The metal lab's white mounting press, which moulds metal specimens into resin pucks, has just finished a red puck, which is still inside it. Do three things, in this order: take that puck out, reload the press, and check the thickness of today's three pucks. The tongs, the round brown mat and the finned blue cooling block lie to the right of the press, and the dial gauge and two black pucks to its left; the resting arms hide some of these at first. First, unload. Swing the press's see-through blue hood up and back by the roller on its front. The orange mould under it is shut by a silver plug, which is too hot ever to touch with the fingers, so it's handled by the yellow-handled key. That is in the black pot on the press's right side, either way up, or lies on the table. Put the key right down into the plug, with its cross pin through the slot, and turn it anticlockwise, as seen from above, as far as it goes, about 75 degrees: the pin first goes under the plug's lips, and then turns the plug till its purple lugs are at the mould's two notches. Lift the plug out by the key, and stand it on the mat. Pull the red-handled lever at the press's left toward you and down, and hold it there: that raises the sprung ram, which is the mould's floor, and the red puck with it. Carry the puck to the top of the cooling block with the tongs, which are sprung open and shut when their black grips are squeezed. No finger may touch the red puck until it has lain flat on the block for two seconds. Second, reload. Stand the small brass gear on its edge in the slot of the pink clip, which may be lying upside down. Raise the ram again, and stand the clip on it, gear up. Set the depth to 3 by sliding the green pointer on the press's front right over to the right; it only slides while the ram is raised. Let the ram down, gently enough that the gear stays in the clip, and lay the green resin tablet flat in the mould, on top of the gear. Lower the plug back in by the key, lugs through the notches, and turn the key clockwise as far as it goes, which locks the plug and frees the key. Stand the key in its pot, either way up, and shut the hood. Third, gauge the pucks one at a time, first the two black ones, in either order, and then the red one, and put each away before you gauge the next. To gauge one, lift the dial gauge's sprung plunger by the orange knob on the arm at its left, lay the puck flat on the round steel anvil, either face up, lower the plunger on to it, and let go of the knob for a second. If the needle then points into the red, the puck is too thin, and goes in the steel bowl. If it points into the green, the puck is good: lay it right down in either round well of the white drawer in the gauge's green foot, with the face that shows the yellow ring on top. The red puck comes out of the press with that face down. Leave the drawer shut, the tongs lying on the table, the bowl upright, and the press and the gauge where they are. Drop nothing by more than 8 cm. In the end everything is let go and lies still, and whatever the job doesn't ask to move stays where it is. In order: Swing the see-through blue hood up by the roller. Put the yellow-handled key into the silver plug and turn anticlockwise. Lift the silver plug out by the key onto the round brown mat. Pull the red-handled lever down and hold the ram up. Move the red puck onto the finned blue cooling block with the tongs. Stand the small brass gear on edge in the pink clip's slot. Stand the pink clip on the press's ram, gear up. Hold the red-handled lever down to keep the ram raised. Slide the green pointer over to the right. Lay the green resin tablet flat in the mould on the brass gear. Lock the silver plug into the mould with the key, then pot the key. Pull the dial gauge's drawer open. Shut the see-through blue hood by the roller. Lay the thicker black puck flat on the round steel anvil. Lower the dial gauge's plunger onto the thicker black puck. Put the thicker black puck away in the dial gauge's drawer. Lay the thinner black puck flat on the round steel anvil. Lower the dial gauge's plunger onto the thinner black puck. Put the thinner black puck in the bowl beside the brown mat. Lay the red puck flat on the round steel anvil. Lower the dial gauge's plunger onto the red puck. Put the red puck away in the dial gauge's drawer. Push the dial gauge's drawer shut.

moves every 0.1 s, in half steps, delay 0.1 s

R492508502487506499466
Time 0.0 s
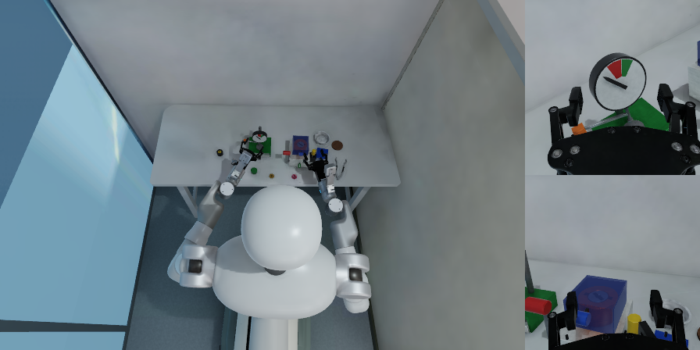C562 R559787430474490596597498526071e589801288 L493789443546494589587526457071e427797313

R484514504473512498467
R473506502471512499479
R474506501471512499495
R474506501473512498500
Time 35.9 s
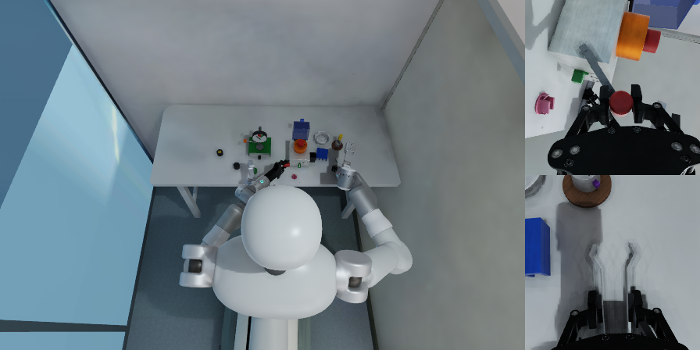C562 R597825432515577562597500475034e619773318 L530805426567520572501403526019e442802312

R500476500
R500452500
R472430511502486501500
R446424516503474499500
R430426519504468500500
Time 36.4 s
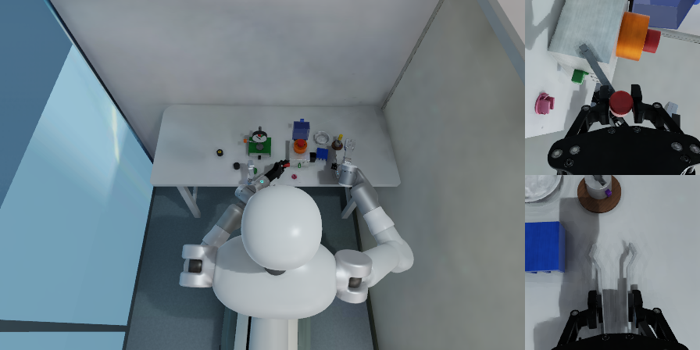C562 R592815432510577562599500484034e620771320 L530805426567520572501403526019e442802312

R424432517502466501500
R424432517502466501500
R420430520503466502500
R421432518503466499500
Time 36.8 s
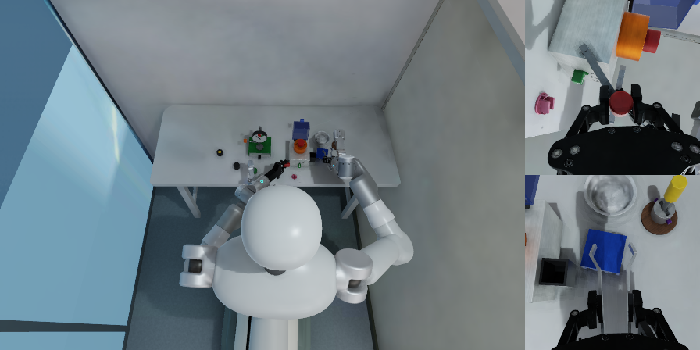C562 R577803435493577563600501510034e619766326 L530805426567520572501403526019e442802312

R423434519503466499500e498448543
R423436519502466501500e499440544
R432440520503468499500
R437470516503472499500
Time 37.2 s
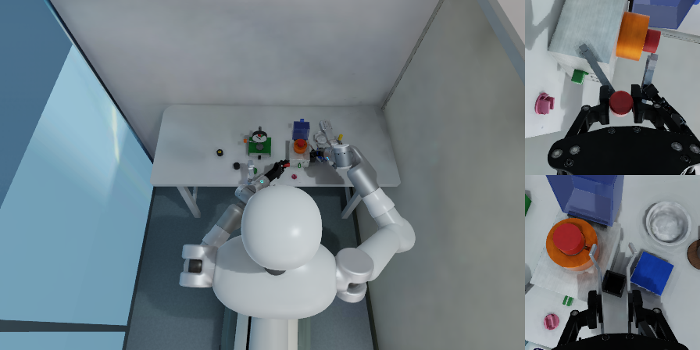C562 R561791438477577559594501535034e618758334 L530805426567520572501403526019e442802312

R449498511503480499500
R463510508501484498500e500464516
R474502505500490500500e506460513
R498504503
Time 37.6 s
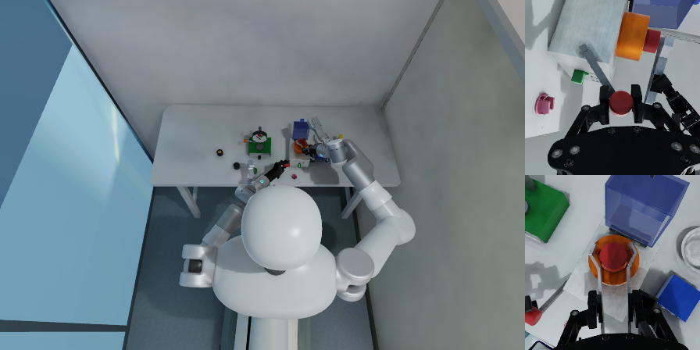C562 R552793439471577556589501546034e616753338 L530805426567520572501403526019e442802312

R499512502
R499516502
R499514502e507484500
R497512501e507480500
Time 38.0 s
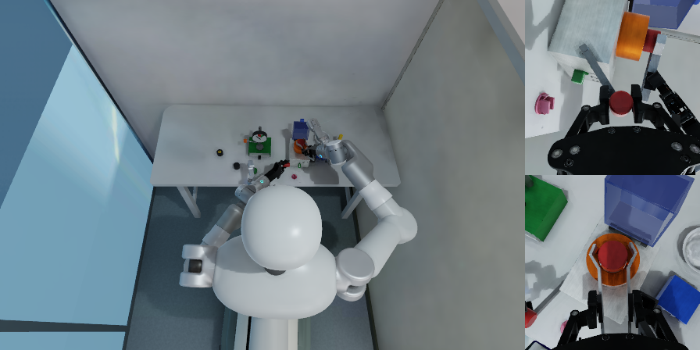C562 R552796439470577556589501546034e617751338 L530805426567520572501403526019e442802312

R502508501
R499508502
R499506502
R497502501502498501484
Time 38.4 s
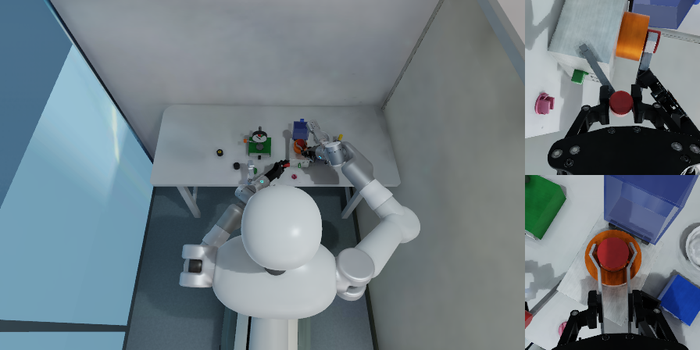C562 R553799440471577556589500546034e618749338 L530805426567520572501403526019e442802312

R497498501502498501484e502490501
R499498502500500500489e502490501
R500496500501500498490
R497496501500500500490
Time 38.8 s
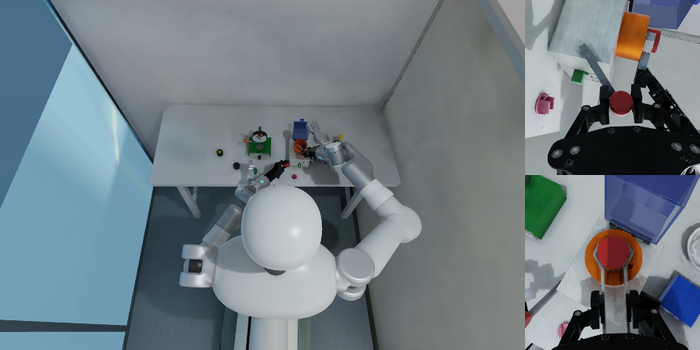C562 R553799440471577557589500546029e618749338 L530805426567520572501403526019e442802312

R496498500
hold
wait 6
R500490500
R502480501
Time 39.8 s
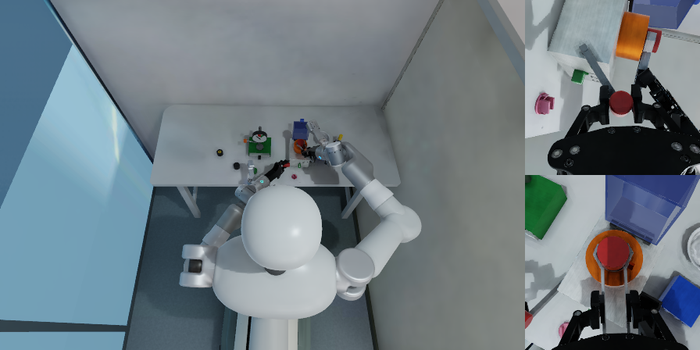C562 R552798439470577556589501546029e618748338 L530805426567520572501403526019e442802312

R531474502501504498490
R560472501503506499490
R560478501
R556498501500506500490e523478481 L501492510
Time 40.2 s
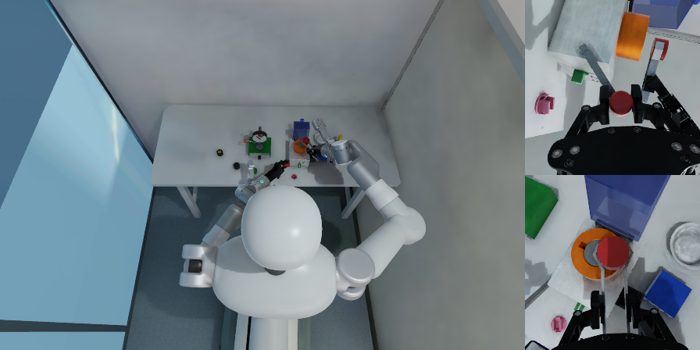C562 R560793440471577558590500544029e621746335 L530805426567520572501403526019e442802312

R563514500500506500490e523482477 L502484520
R574522501499506497490 L502480524
R566536500499508497490 L501482529
R557550499500508500490 L501484533
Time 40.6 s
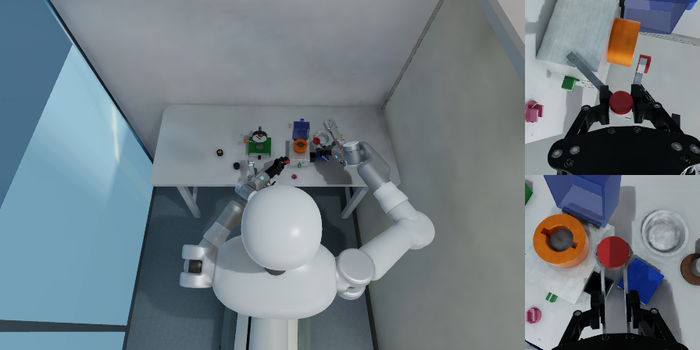C562 R572797440474576559592500540029e625744331 L530802431567520572501404526019e443801316

R549554497498506499490 L502486532
R536554498 L502490532
R518552497498504499490 L501494529
R512548496 L502496524
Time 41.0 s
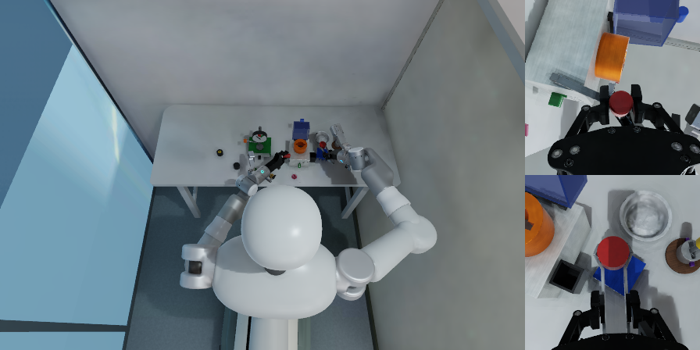C562 R579807440476577560593500537029e626746329 L530800437567520571501404526019e445799321

R508538498 L502496520
R508530498500502500490 L501496514
R504524498 L500498507e493494512
R504522498 L501498503e489494510
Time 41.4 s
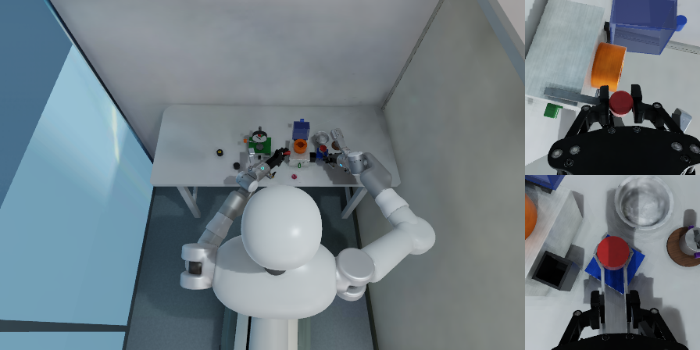C562 R580813440476577560593500536029e626748329 L530800440567521571501404527019e445798324

R503518499
R501518498
R501518498
R501518498
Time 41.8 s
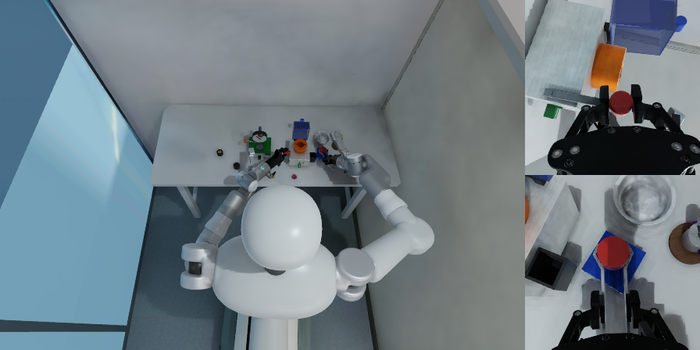C562 R580816440477577560593500536029e626749329 L530800440567521571501404527019e444798324

R501514498
R501508498500500500507
R501504498
hold
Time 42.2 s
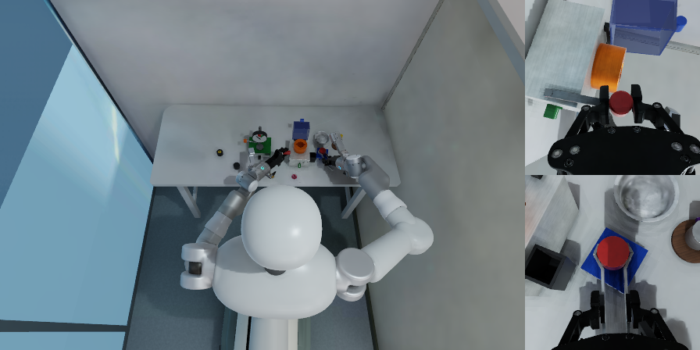C562 R580818440477576560593500536029e625750329 L530800440567521571501404527019e444798325

hold
hold
R503502499498500499509 L500498500500500500522
L500498500500500500522
L500500500500500500516
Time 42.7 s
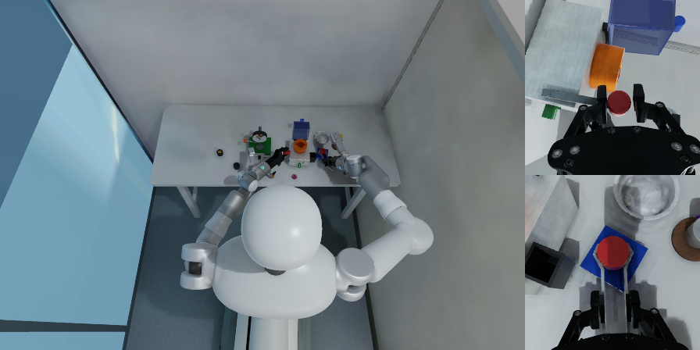C562 R581818440477577560593500536029e625750329 L530799440567520571501403526036e444798325

L500504500
L498506499
L498506499
L500504500
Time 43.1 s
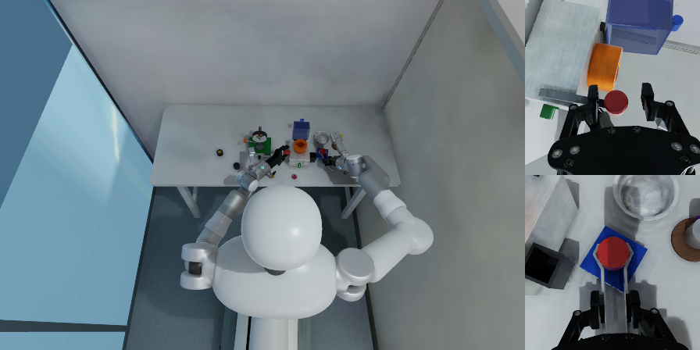C562 R581818440477577560593500536029e625750329 L530799440567520571501403526040e444798325

hold
hold
hold
hold
R500476500 L484496484502502501500
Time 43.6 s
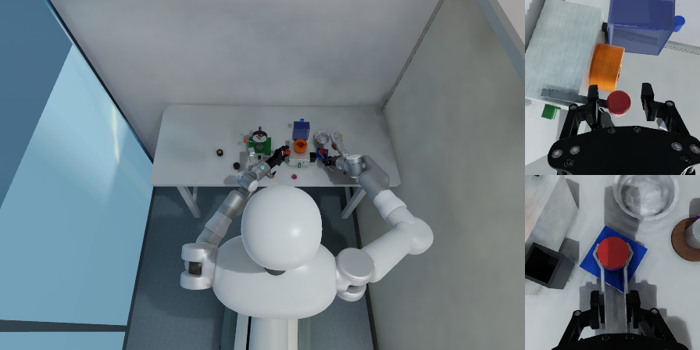C562 R581818440477577559593500536029e626749329 L530799440567520571501404526040e443798324

R500454500 L467492466
R510442499502516501500 L464504467508508514500
R519448495502528501500 L473512475518514525500
R522478487502530501500 L481516481520518529500
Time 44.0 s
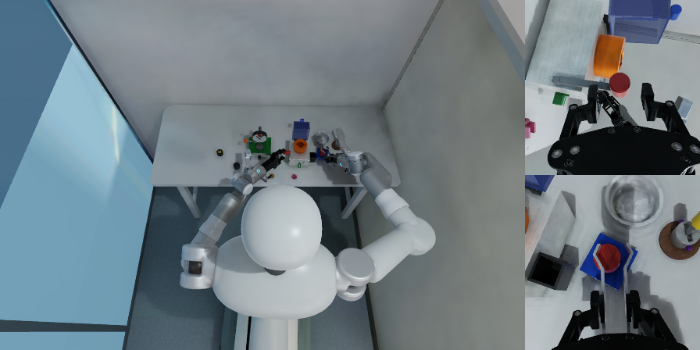C562 R583809439483577561597500526029e627749327 L525800434570522569511403519040e437797322

R528504484502532501500 L488514486521518527500
R531522479500532500500 L487512490521516527500
R533526480500532500500 L487516490518518527500
R534532478500532500500 L489514491520518529500
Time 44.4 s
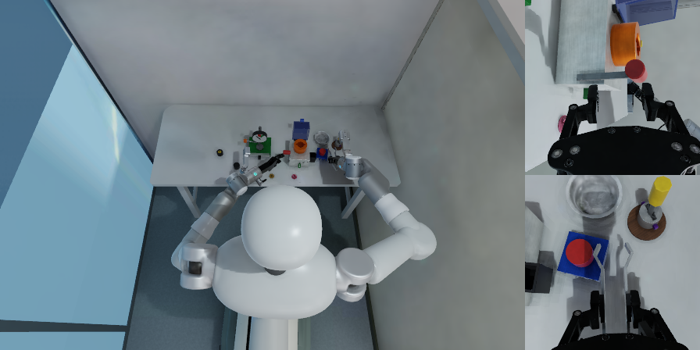C562 R589812436499577564600500501029e628751324 L523803431574526562532405502040e429794324

R536534479500532500500 L488514493521516527500
R534538478500532500500 L490514489519518526500
R530542481500530500500 L487516490519518526500
R513548487499516502500e489532496 L487514490521518527500
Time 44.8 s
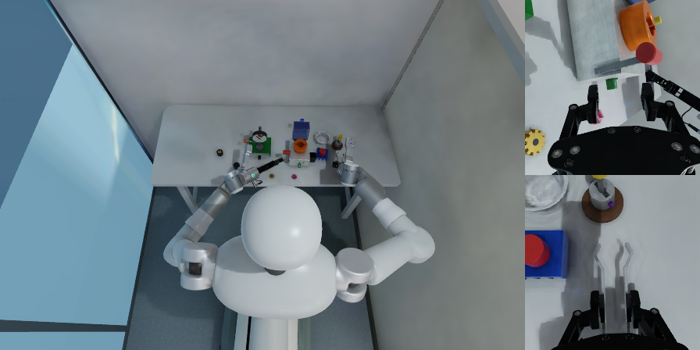C562 R597819432514576563597500478029e627755323 L521806428576532557549415482040e423790326

R504550493e489530496 L487516490520516529500
R502530497 L489514491521516527500
R501510498 L493510489519518526500
L491512488518520527500
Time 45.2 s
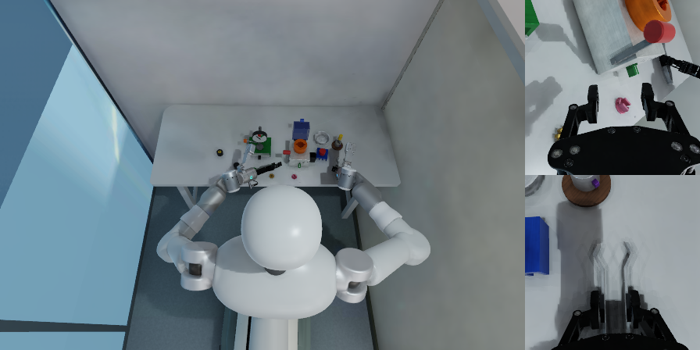C562 R598825431515577562597500476029e626759322 L519810426575540552562430464040e419785329

L491510488521520527500
L490512489521518527500
L491512488519518526500
R500500500500502500525 L491510488519518526500
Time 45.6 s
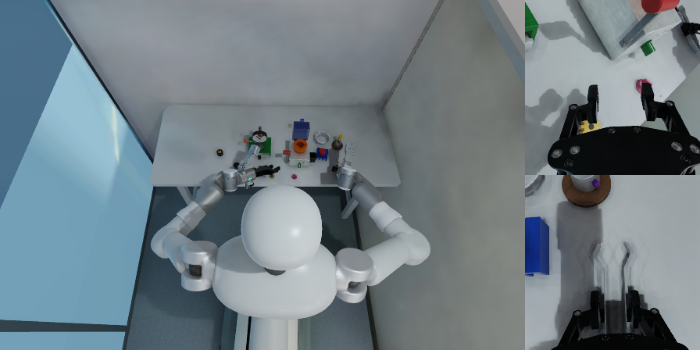C562 R598825431515577562597500476029e626759322 L517813424573547549568450446040e415781332

R500500500500502500525 L491512488521518527500
R500500500500500500514 L494512487521518527500
L492514486519518526500
L494510487518518525500
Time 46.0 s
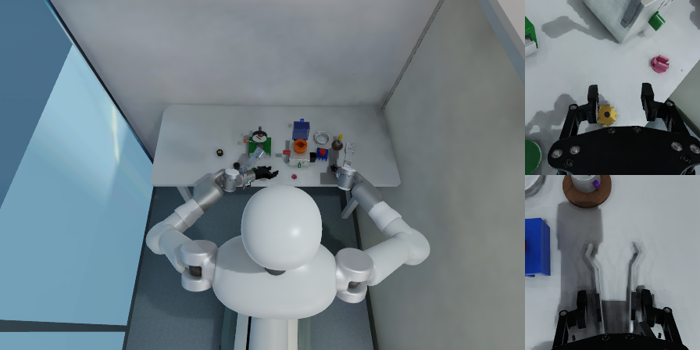C562 R597825432515577562597501476053e626759322 L515816422569554547568474431040e412777334

L493510489515516521500
L496506491511512516500
L495508492511510516500
L496506491513512517500
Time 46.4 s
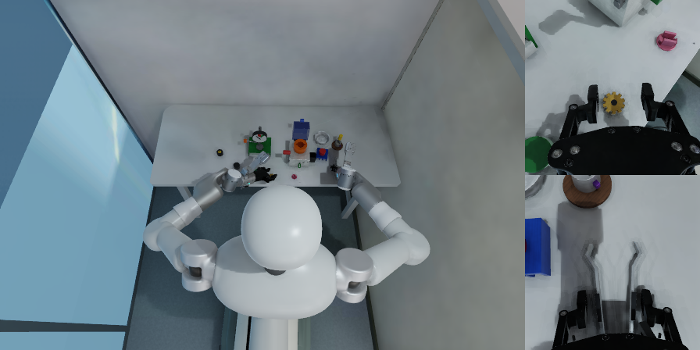C562 R597825432515577562597501476053e626759322 L514819420565559547563491423040e411773336

L495508490513514517500
L497504493508508510500
hold
hold
